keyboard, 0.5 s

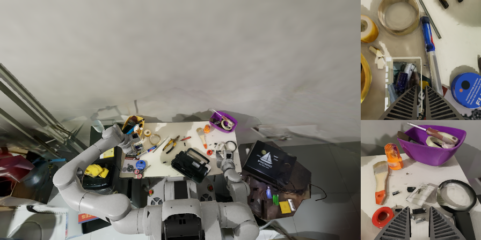R 251 1274 534, -3 65 76, 100 6 0, 35. L -330 1272 540, 16 98 7, 40 0 -92, 12. Camera 1302, -2 85 53, 100 2 0

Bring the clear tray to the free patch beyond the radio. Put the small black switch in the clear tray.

R> a1 f6 w8 L> w1
